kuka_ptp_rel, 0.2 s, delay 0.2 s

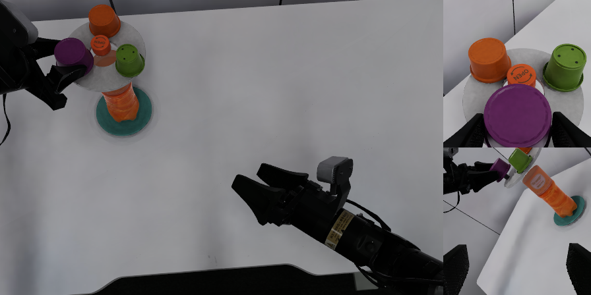R joints 34 74 -20 -25 -41 65, 259 -66 240, 64 75 -15, 42 -51 -75, 78. L joints 7 104 -86 -58 56 86, 474 211 257, 51 -64 -58, -79 -61 -1, 53. Camera 31 2 947, 37 -3 -93, -8 -100 0

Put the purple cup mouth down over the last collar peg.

R: GRIP(78.4)
L: PTP_REL {A1 0.04, A2 -0.11, A3 0.19, A4 -0.05, A5 0.02, A6 0.12}
L: GRIP(38.4)
